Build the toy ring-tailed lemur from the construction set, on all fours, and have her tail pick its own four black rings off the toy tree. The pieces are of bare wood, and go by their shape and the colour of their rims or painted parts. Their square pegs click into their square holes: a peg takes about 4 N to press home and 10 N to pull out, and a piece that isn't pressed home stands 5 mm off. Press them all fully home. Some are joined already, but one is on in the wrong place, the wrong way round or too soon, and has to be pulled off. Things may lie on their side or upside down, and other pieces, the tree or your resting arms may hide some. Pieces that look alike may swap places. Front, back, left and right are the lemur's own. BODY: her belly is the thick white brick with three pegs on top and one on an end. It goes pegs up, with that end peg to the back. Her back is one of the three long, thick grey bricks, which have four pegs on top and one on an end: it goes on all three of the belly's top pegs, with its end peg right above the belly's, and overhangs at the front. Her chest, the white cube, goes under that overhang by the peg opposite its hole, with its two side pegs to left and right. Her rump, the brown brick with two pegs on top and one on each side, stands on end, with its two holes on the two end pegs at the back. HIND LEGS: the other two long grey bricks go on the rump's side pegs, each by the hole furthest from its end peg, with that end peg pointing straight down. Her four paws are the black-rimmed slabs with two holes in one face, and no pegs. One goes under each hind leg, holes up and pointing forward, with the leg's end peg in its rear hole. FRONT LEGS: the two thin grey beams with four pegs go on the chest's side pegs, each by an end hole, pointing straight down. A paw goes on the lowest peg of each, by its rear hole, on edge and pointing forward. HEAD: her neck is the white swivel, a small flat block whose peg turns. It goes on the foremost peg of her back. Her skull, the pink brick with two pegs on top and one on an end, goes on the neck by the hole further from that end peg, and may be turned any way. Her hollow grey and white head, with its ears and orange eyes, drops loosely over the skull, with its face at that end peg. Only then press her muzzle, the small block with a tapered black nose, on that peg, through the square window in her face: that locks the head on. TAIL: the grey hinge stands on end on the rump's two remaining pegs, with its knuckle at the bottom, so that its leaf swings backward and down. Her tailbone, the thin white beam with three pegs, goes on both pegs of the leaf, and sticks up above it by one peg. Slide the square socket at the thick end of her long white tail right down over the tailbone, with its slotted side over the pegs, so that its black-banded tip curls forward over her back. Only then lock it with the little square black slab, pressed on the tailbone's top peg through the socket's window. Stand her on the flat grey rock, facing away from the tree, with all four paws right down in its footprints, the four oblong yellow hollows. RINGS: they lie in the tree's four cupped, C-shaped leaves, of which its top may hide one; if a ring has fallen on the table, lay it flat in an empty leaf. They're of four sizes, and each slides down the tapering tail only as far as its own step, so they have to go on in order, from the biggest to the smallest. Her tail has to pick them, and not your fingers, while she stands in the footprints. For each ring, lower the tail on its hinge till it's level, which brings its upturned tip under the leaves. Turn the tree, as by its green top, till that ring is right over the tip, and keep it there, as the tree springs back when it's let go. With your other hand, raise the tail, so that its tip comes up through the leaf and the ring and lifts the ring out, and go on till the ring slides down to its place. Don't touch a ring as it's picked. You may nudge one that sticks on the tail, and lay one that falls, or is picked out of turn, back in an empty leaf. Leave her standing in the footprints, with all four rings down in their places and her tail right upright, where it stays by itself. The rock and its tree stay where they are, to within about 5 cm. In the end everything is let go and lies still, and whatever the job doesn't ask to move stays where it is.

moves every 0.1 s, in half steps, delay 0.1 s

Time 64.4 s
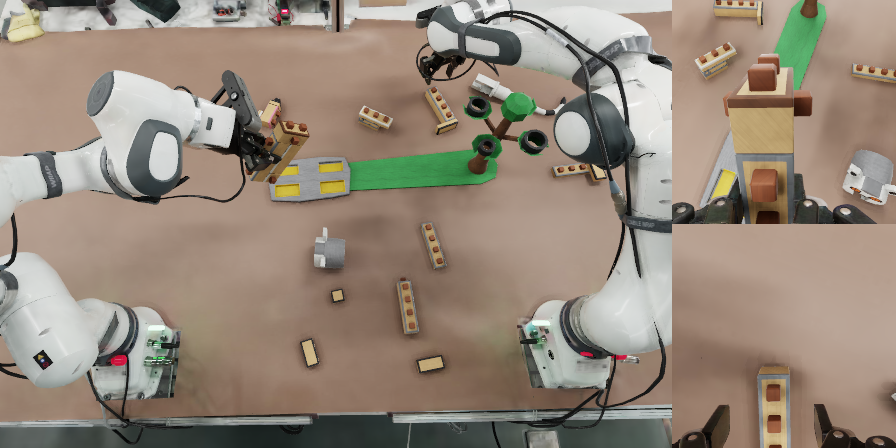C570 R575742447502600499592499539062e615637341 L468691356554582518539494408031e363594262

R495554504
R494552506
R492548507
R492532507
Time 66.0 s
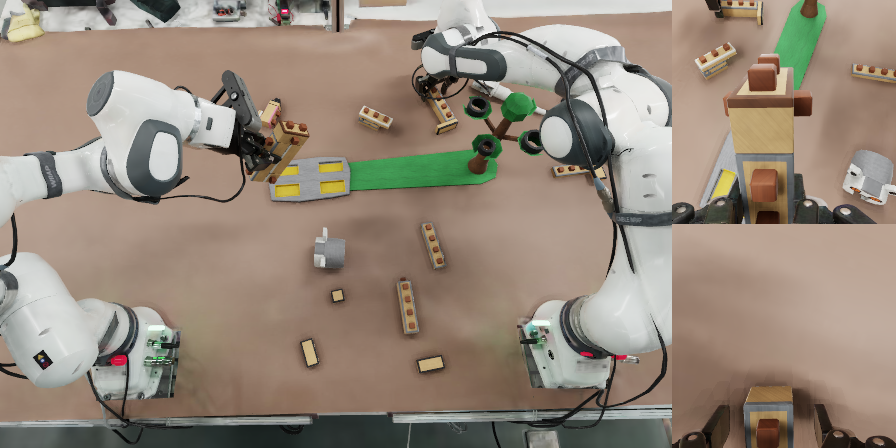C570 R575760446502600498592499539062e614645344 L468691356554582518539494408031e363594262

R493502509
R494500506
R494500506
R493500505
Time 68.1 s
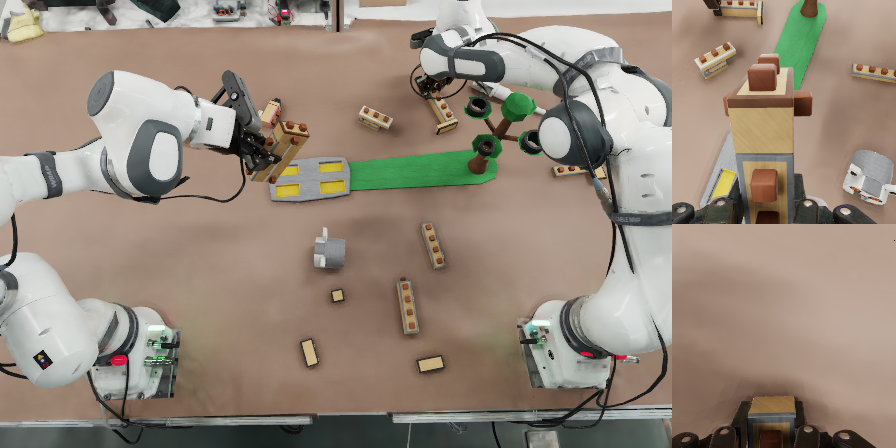C570 R574760448501600500592499539031e613645344 L468691356554582518539494408031e363594262

R503502497
R503502497
R502502495
R502502495
R502502495
R502502495
R502502495
R502502495
R502500495
R502500495
R502500495
R502500495
R502498495
R502496495
R502478495
R502462495
R498428494500498500490
R493396492503496501490
R474364482505488502490
R459344470507480502490
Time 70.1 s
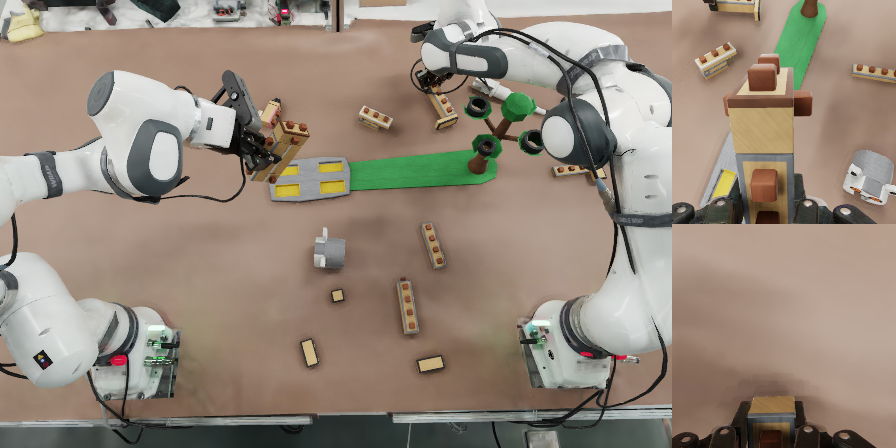C570 R573753450500600503592499539031e613642343 L468691356554582518539494408031e363594262

R435332456511468502490
R419326448516460503490
R410326446518456504490
R406328447521454505490
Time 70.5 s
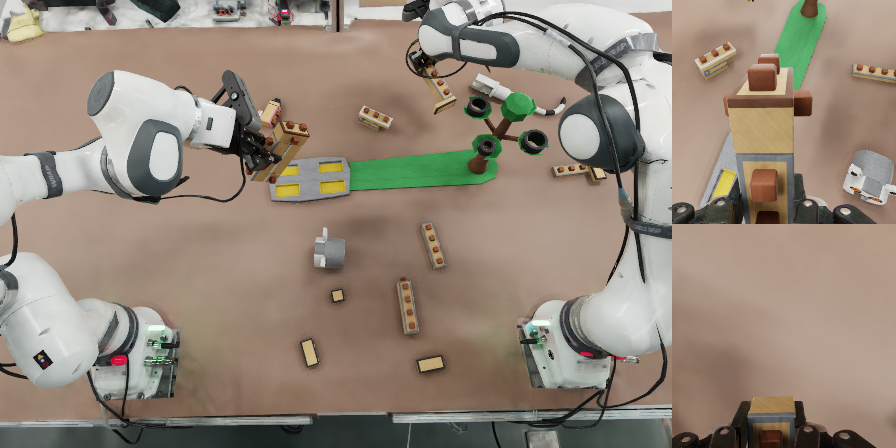C570 R561730448497599512587497550031e613630336 L468691356554582518539494408031e363594262

R412334445523452504490
R416338444525450504490
R423342430529450502490
R431346415531450504490
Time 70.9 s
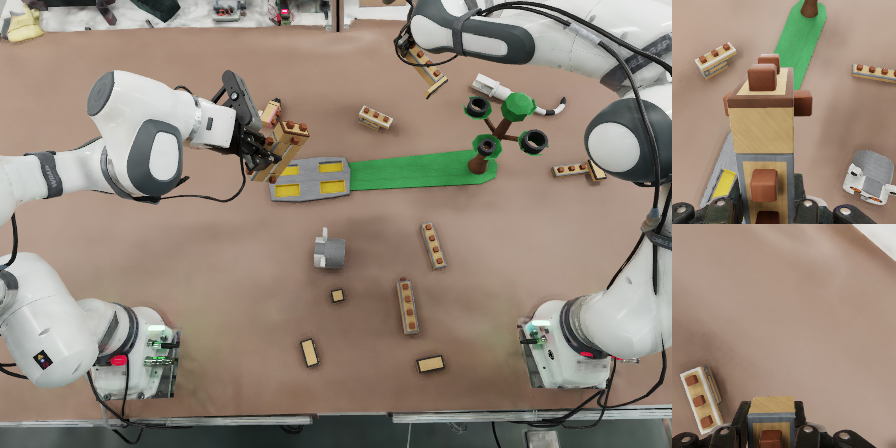C570 R545706442489597523574492567031e613618325 L468691356554582518539494408031e363594262

R438348395531448504490 L503498501497498499490
R447350379533448503490 L507494502
R456354367533448503490 L534480507488488490490
R460358361535448502490 L558466508479478484490
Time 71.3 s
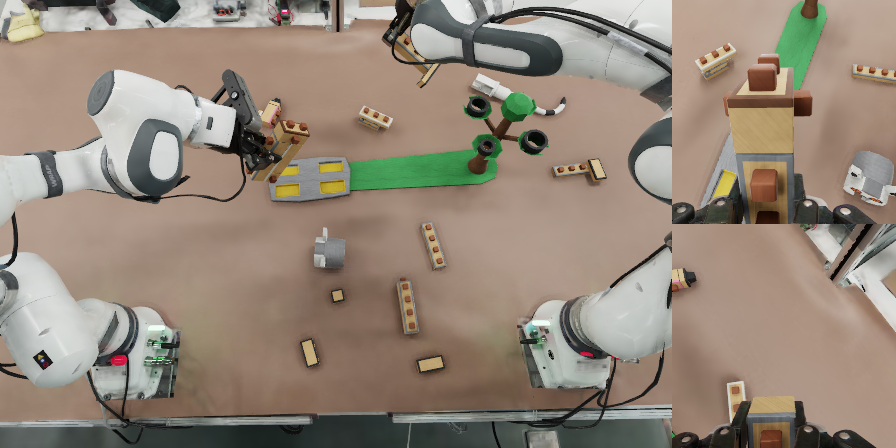C570 R532684431478591536556482581031e616606311 L468690356554582518539494408031e364594262

R470370349533450503490 L601442514460464472490
R478380340533452503490 L635426519446454464490
R492394326533454503490 L658416523439450461490
R502404318534456505490 L668412528432450461490
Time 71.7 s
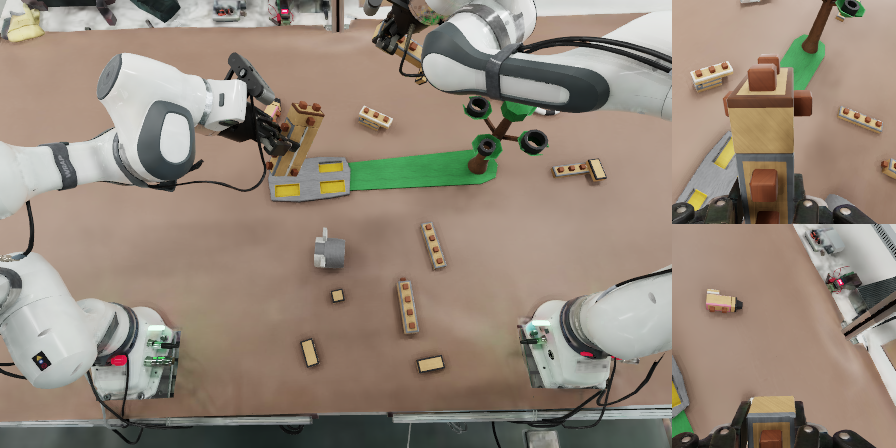C570 R523664411465582544535468588031e623597292 L481681359562577515552473419031e368593266

R510412311534458505490 L647426525439458467490
R513414308534460505490 L625438522445464473490
R510426324534464505490 L583460517461476480490
R506434340531466504490 L551474507474484486490
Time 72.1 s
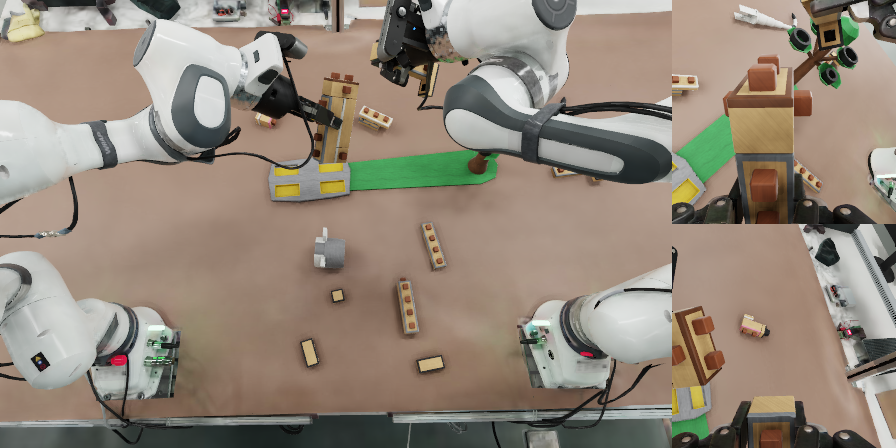C570 R520652385452573549518454587031e631593270 L501671362572569509560445442031e378593273

R494466391525474504490 L525484499482492492490
R483490436518480502490 L512488493487494494490
R474512482509488501490 L507488489490496495490
R467522508504492501490 L505488490492496495490
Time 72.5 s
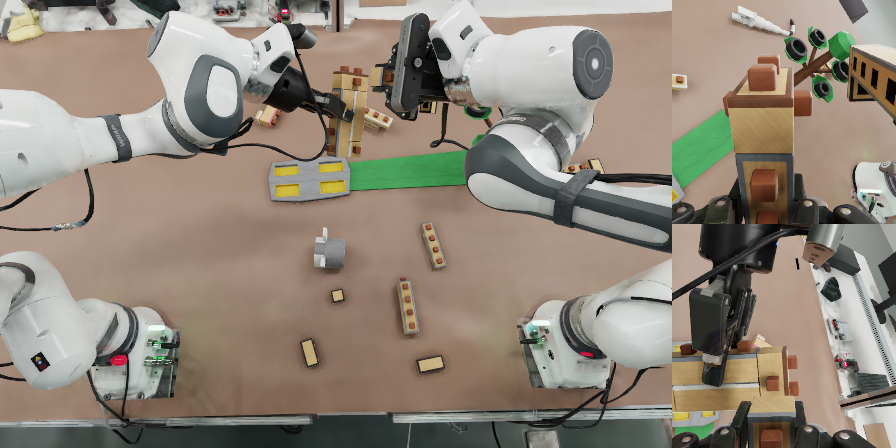C570 R519648368445566551509444582031e639593257 L506669364573568508561440448031e382593276

R469516515504492499490 L505488490492498495490
R471508515504494499490 L505490490492498496490
R477498513504494499490 L505490490492498496490
R482488509504494499490 L505490490492498496490
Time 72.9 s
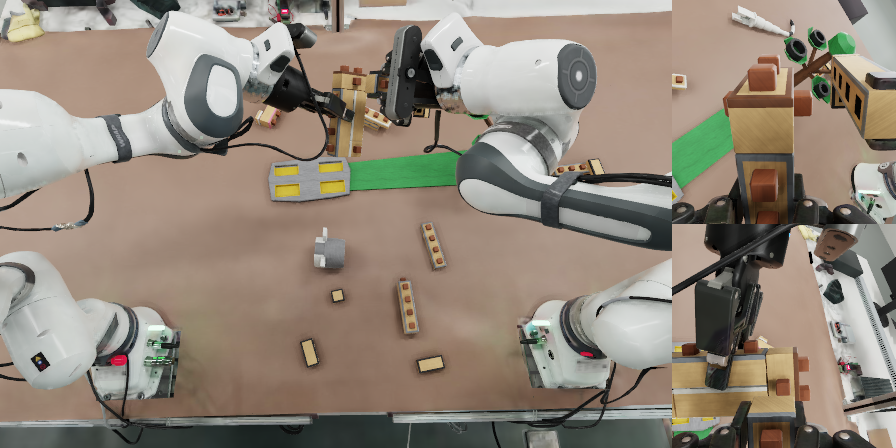C570 R517652369444565551509443582031e638593259 L506669364573568508561440448031e382593276

R485482505504496499490 L505490490492498496490
R485480505 L505490490492498496490
R485480505 L505490490492498496490
R485480505 L503490490492498496490
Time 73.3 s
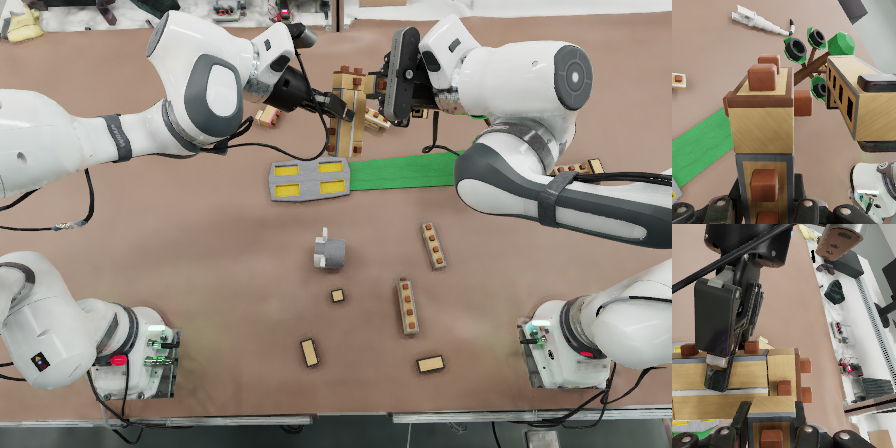C570 R517653369444565551508443582031e637593260 L506669364574567507561439449031e382593276

R488480507 L502492493
R488480507 L499496496
R488482507 L497496497
R489486506 L497498497
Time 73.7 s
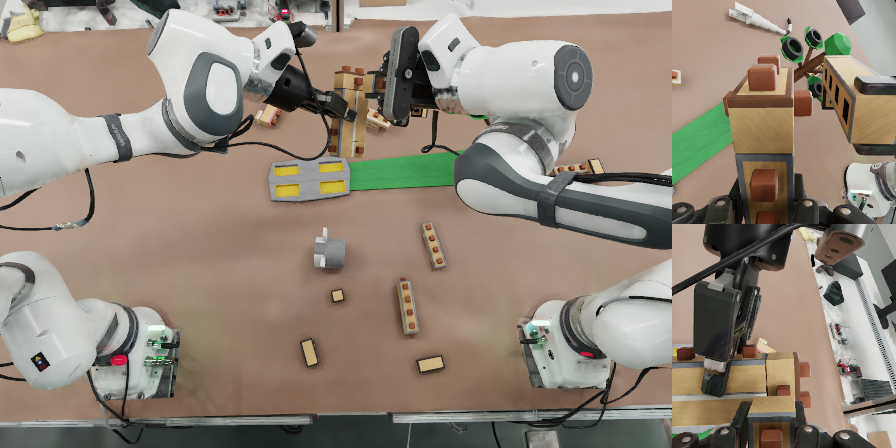C570 R516652369444565551508443582031e637593260 L507668363574567506560437451031e382593276

R489486506 L497498497
R491488505 L497498497
R492486507 L497498497
R492488507 L497498497
R492488507 L497498497
R492486507 L495498498
R491488505 L496498499
R491488505 L496498499
R491488505 L496498499
R491488505 L496498499
R491488505 L496498499
R491488505 L496498499
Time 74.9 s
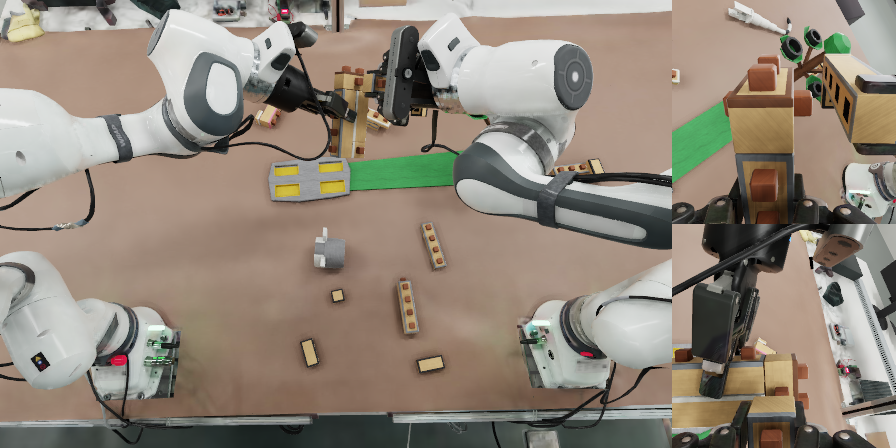C570 R516651369443565551508442581031e637593260 L507668363574567506560437451031e382593276

R493494505 L496498499
R494498502 L496498499
R496502501 L497498497
R498504501 L497498497
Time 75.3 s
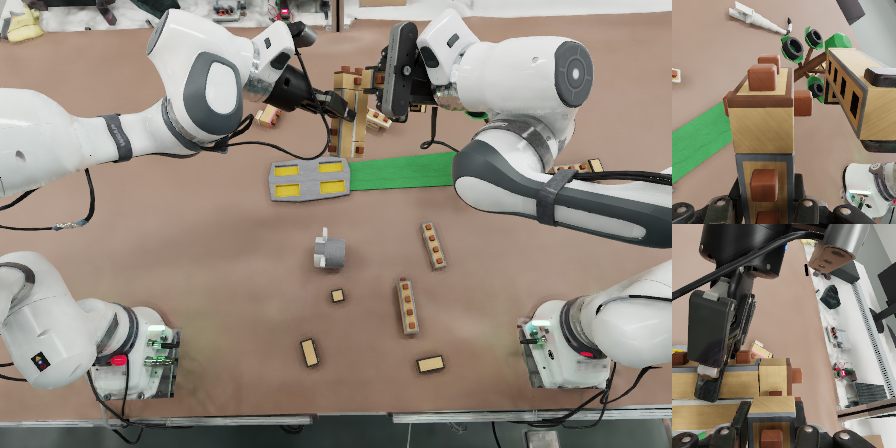C570 R515650370443564552507441581031e637593260 L506668363574567506560437452031e381593276

L497498497
L497498497
L497498497
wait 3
L497504499
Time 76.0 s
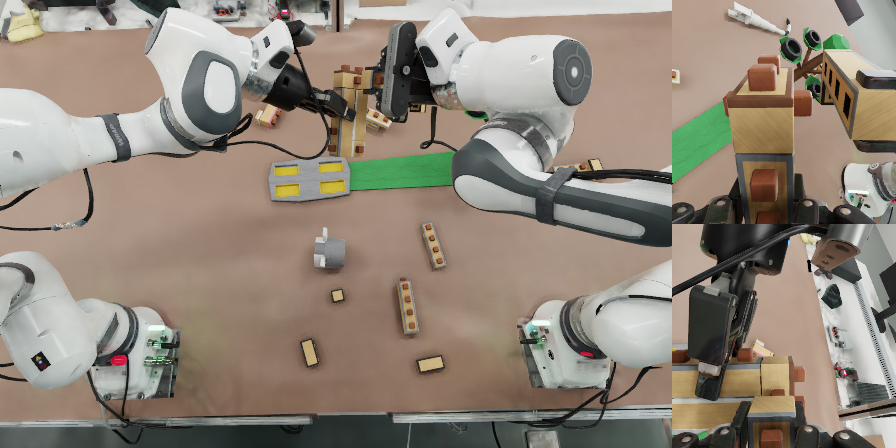C570 R515650370443565551507442581031e636593260 L506668363575566506560437451031e381593276

L497504499
L497504499
L497504499
R497504503 L497504499
R494508506498498501490 L497504499
R495508508
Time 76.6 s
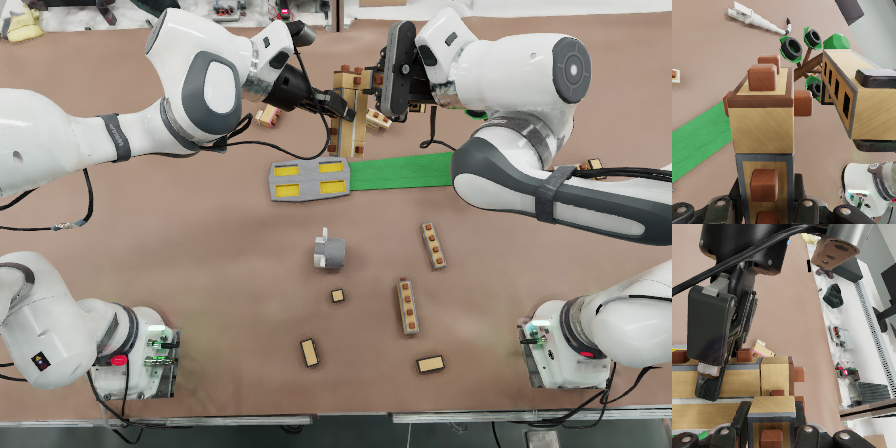C570 R515650370443565551507442581031e636593261 L506668363575566506560437451031e381593276

R491508512
R491510512498498501490
R493506511
R495504508
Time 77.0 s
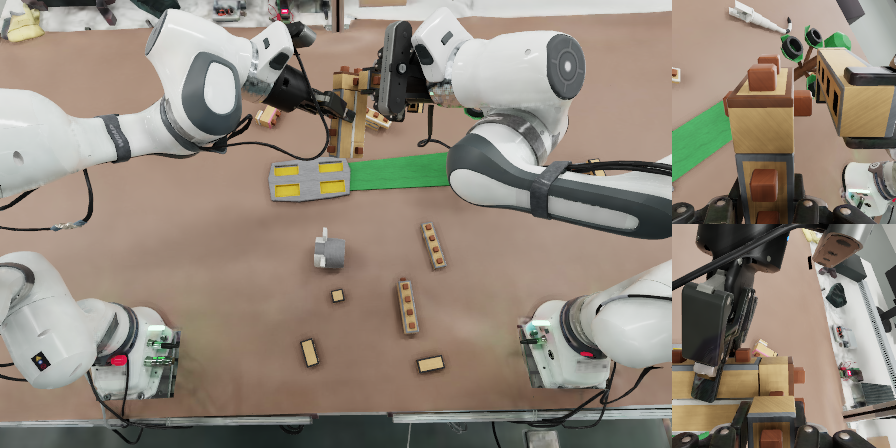C570 R514652371443566550506443582031e635593262 L506668363574567505560437452031e381593276

R496500506
hold
hold
hold
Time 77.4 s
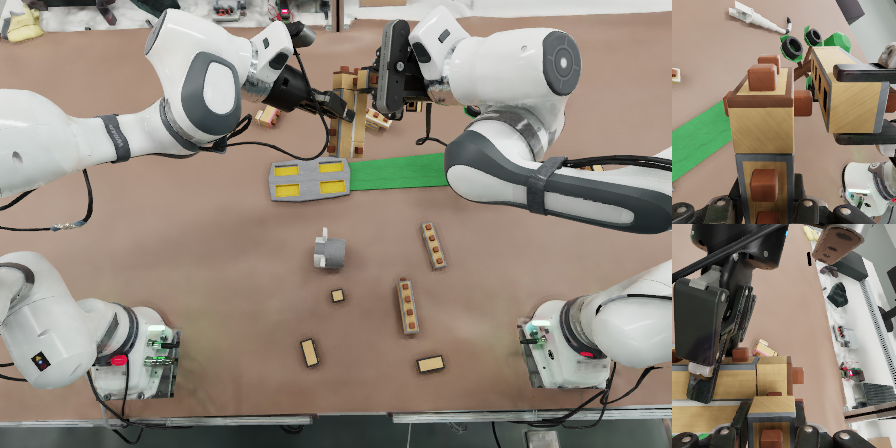C570 R514653372443566549506444582031e634593264 L506668363574567506560437451031e381593275

hold
hold
R497498497
R496498495
R497500497
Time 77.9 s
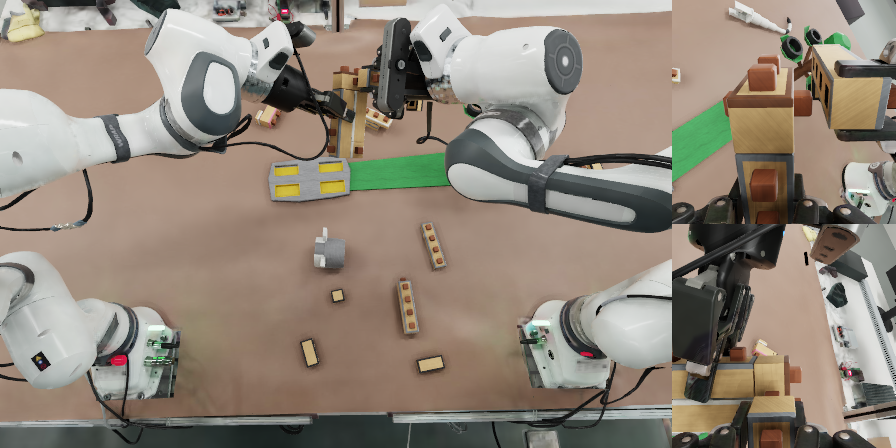C570 R514652373443566549506444582031e635593264 L506668363574567506560437452031e381593275

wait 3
R494502500500502500490
R490504502
R490504502
R492502501
R494500502
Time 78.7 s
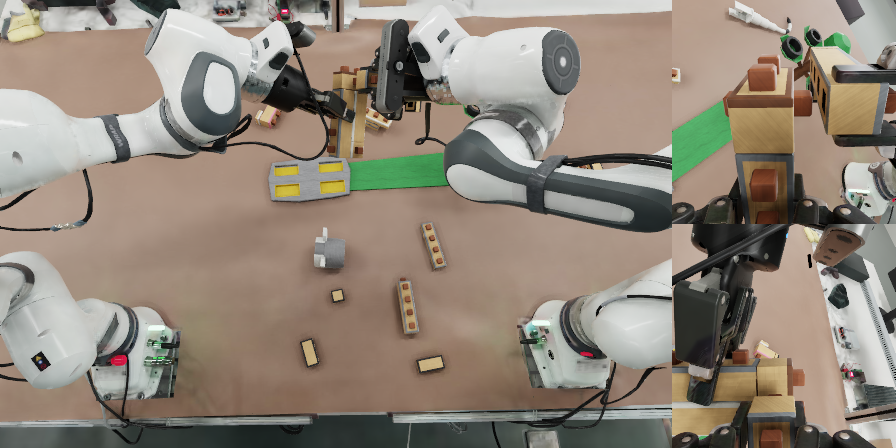C570 R513653372443566549505444583031e634593264 L506668363574567506560437452031e381593275

R496498501
hold
hold
hold
R502500506
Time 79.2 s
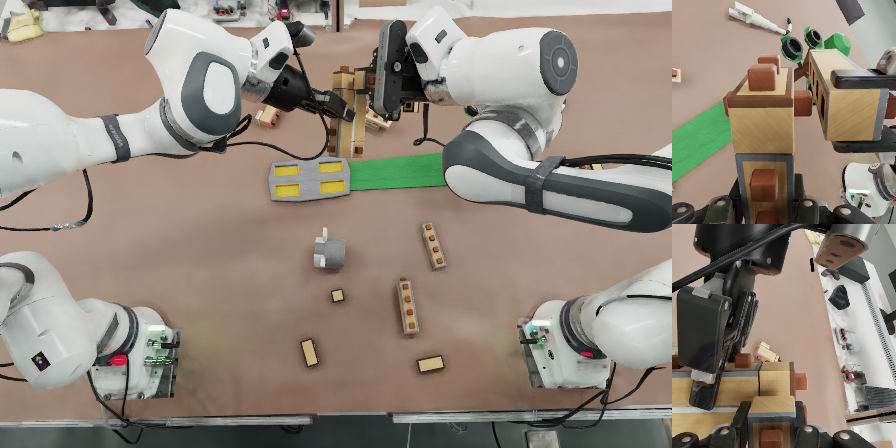C570 R512653372443566549505444583031e634593265 L506668363574566506560437452031e381593275

R505500507
R504500505
R501500504
hold
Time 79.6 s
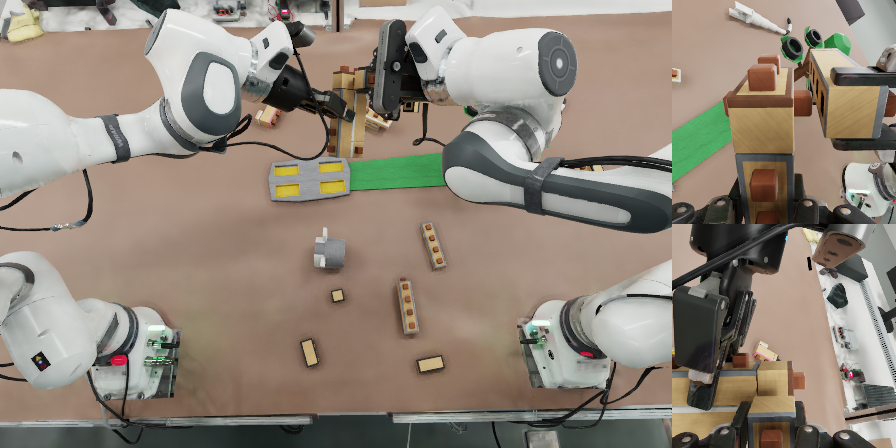C570 R512653372443566549506444582031e634593264 L506668363574567506560437452031e381593275

hold
R500504506
R499506509
R498504507
R499504504
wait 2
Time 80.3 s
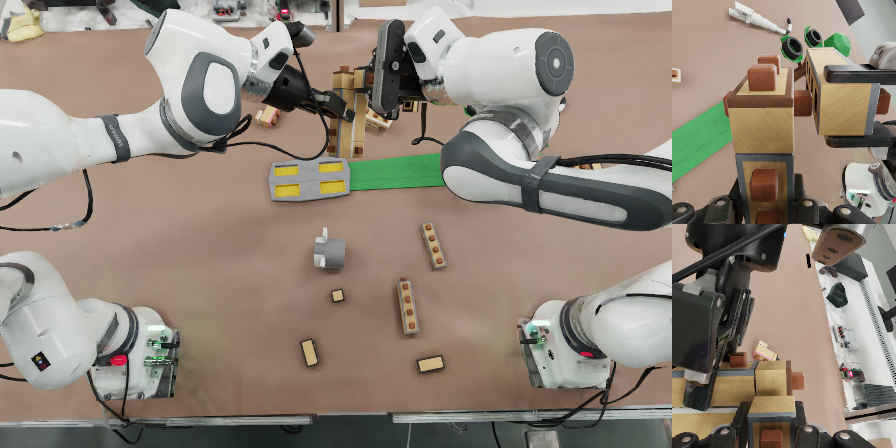C570 R512653373443566549506444582031e633593265 L506668363574567506560437451031e381593275

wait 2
R501500502
R499502503
R497502503
R497504503
R495504504
R495504504
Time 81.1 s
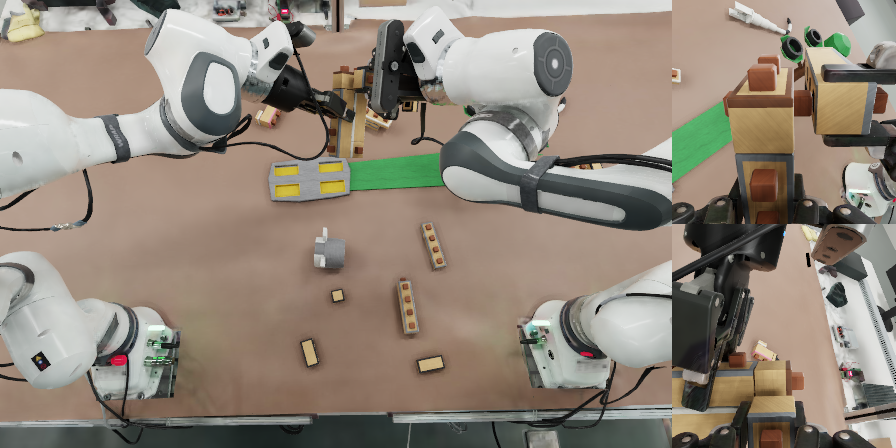C570 R512654373443566550506444582031e633593265 L506668363574567506560437451031e381593275

R495504504
R495504504
R498504505
R498504505
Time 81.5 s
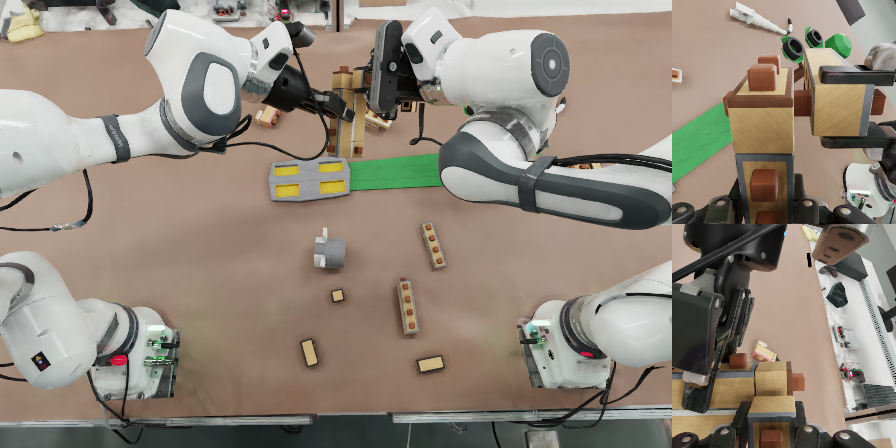C570 R511654373443566550506444582031e633593266 L506668363574567506560437451031e381593275

R499502504
R499502504
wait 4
R494508506497500499490 L504492494
R489516510496500499490 L507484489502502499490
R487520511 L510480486501504497490
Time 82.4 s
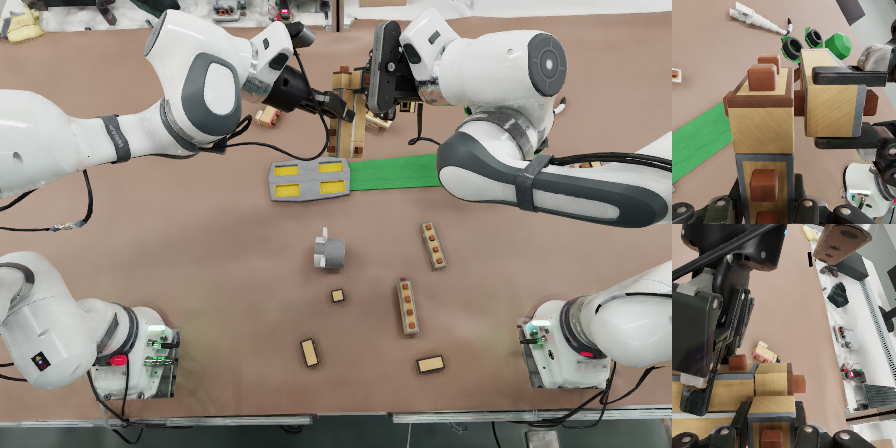C570 R511655374443566549506444583031e632593267 L506668363574567506560437451031e381593275

R488520509 L513476483501506497490
R490522508495498498490 L518470479503508497490
R489524506 L522466473502508495490
R489526506 L527460469502510495490
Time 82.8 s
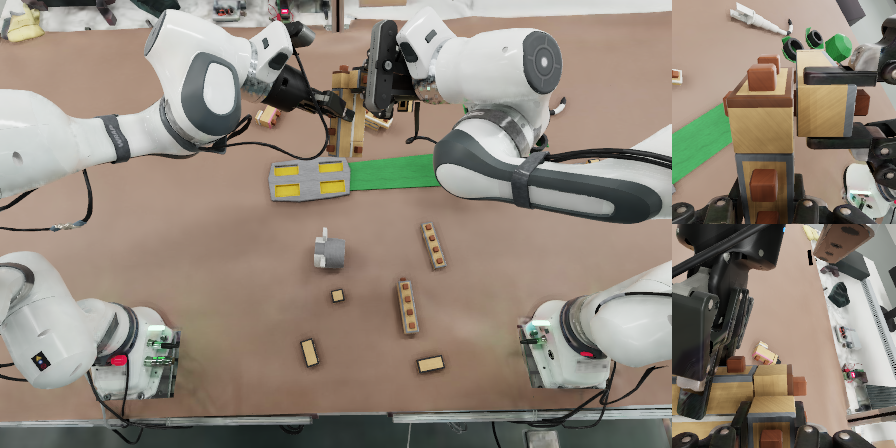C570 R510655375443566549506444583031e631592268 L506668363574567506560437451031e381593275

R488530507495498498490 L531456463504512494490
R488530507495498498490 L531456463504512494490
R488530507495498498490 L531456463502512493490
R488530507495498498490 L531456463502510493490
R488530507495498498490 L531456463502510493490
R491524505 L525464470502508495490
R492520503 L519470476501506496490
R494516502497500499490 L516474479501506497490
R494514502 L513478483
R496514501 L513478483501504497490
